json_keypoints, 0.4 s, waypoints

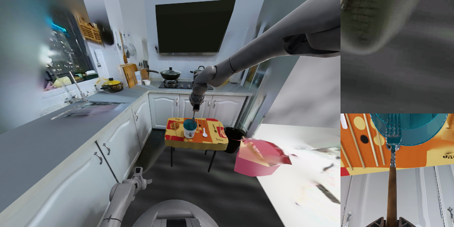R 751 -188 315, 70 -18 -69, 25 97 0, 10. L 441 235 -182, 51 2 -86, 1 -100 -2, 119. Base. Camera 42 27 662, 86 -1 -51, -2 -100 -1
{"right": {"points": [667.9, -166.3, 398.7, 747.7, -202.3, 315.3, 755.2, -173.3, 315.4]}, "left": {"points": [380.0, 232.9, -78.5, 442.0, 166.0, -182.9, 440.7, 304.7, -180.4]}, "base": [0.0, 0.0, 0.000]}

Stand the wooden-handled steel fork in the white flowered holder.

{"right": {"points": [670.7, -164.1, 335.8, 751.8, -195.4, 252.4, 756.8, -176.0, 252.4]}, "left": {"points": [379.9, 232.9, -78.5, 441.9, 166.0, -182.9, 440.6, 304.7, -180.4]}, "base": [-0.1, -0.1, 0.000]}
